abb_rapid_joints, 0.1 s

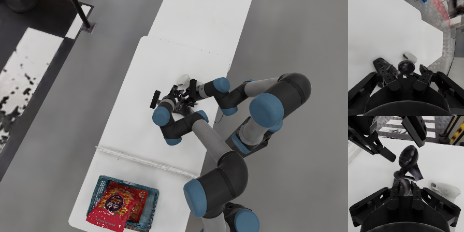R joints -216 -85 151 -184 -60 -41, 463 -266 94, 62 17 -77, 23 -97 -3, 31. L joints -225 -60 101 -167 -117 -49, 516 -246 164, 4 -69 -72, -11 -72 69, 78. Camera 346 234 1425, 10 -28 -96, -95 -32 0
T_ROB_R: MoveAbsJ [-215.5,-85.1,151.0,-184.0,-60.1,-40.8], vmax, fine, tool0;
T_ROB_R: g_MoveTo 30.8;
T_ROB_L: MoveAbsJ [-225.4,-60.2,101.3,-166.8,-117.4,-49.3], vmax, fine, tool0;
T_ROB_L: g_MoveTo 78.3;

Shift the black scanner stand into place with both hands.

T_ROB_R: MoveAbsJ [-215.5,-85.1,151.0,-183.9,-60.1,-40.8], vmax, fine, tool0;
T_ROB_R: g_MoveTo 0.0;
T_ROB_L: MoveAbsJ [-225.9,-59.3,101.0,-167.6,-117.1,-49.7], vmax, fine, tool0;
T_ROB_L: g_MoveTo 38.3;
